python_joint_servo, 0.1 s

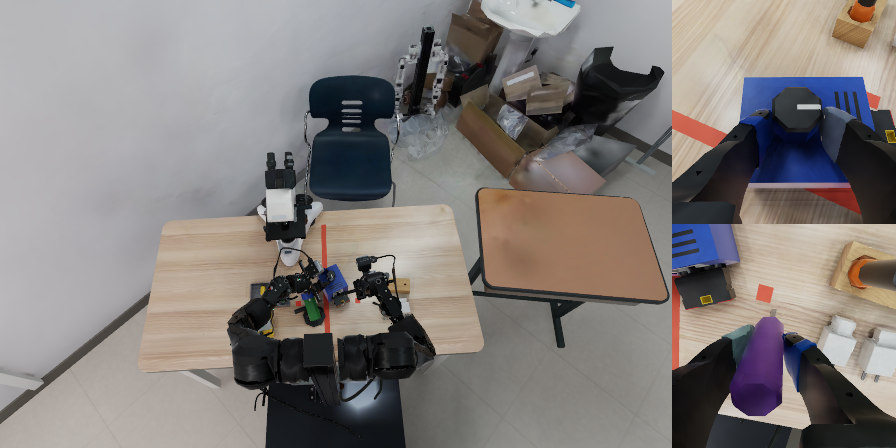R joints 16 25 -25 104 28 -17 -79, 286 -131 136, 27 8 -96, 22 -97 -1, 19. L joints -40 -20 66 47 -28 -31 -13, 358 -11 93, 36 -81 -47, -91 -41 0, 30. Camera -182 -38 1380, 51 0 -86, -4 -100 -2
right.servo_j([0.283, 0.433, -0.428, 1.821, 0.481, -0.289, -1.381])
right.gripper.move(0.019)
left.servo_j([-0.694, -0.349, 1.161, 0.824, -0.487, -0.545, -0.219])
left.gripper.move(0.030)

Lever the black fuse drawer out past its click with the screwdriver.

right.servo_j([0.315, 0.564, -0.395, 1.796, 0.616, -0.268, -1.353])
right.gripper.move(0.000)
left.gripper.move(0.000)
